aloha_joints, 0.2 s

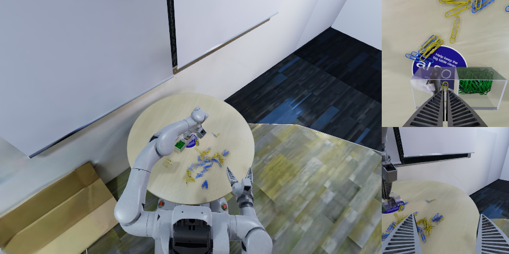R joints -142 5 8 -166 4 -23 8, 363 -256 165, 94 1 -34, 0 -100 -1, 119. L joints -30 -8 136 -48 -29 16 -68, 637 65 60, 18 27 -95, -84 54 0, 4. Camera -142 0 1317, 56 2 -83, 4 -100 0
[-0.531, -0.137, 2.381, -0.837, -0.512, 0.273, -1.192, 0.04, -2.481, 0.088, 0.139, -2.900, 0.076, -0.409, 0.134, 0.99]

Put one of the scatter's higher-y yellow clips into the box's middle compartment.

[-0.524, -0.141, 2.383, -0.834, -0.509, 0.273, -1.187, 0.04, -2.481, 0.088, 0.139, -2.900, 0.076, -0.409, 0.134, 0.99]
